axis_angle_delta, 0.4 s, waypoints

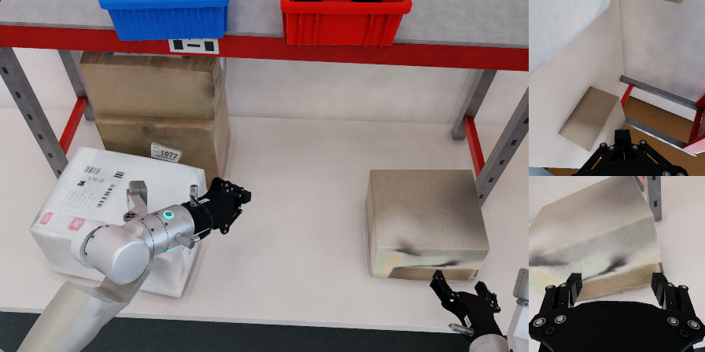R 504 -314 94, 91 5 -41, -7 -96 -26, 72. L 577 55 200, 69 -59 -42, 50 -3 86, 0. Camera 107 -17 868, 61 5 -79, 9 -100 0

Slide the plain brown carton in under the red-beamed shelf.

right position: 0.7 3.9 -3.7; rotation: -0.95 -0.28 0.13 16.1; gripper: 7.2
left position: -0.2 10.3 0.4; rotation: 0.46 -0.14 0.88 3.4
